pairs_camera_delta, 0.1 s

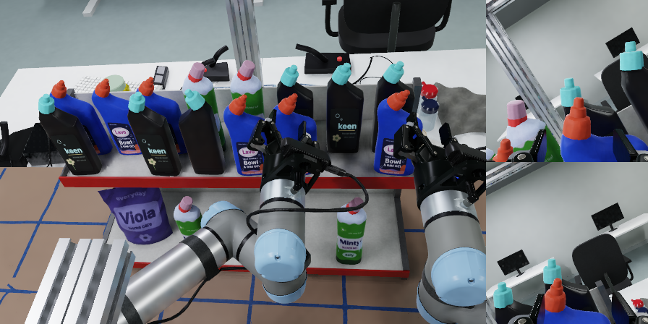R 325 -68 834, 11 -75 65, 94 28 17, 62. L 86 -79 913, 11 -75 65, 91 34 24, 60. Camera 1196, -13 -66 -74

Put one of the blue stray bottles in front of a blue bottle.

R: rotation rx=-0.1 ry=-0.1 rz=+0.0 grip=-1 | L: position x=+4 y=-38 z=+31 rotation rx=+0.0 ry=-0.2 rz=-0.3 grip=-6
